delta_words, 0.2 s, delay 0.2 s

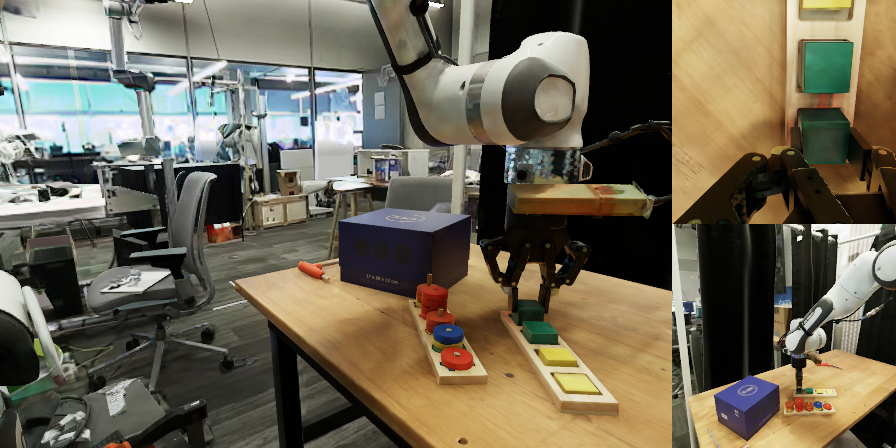R 262 231 527, -2 100 -1, -99 -2 13, 33. Camera 269, -1 20 98, 100 3 0

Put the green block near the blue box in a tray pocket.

R right 1 down 1 tipaway 0 close 33
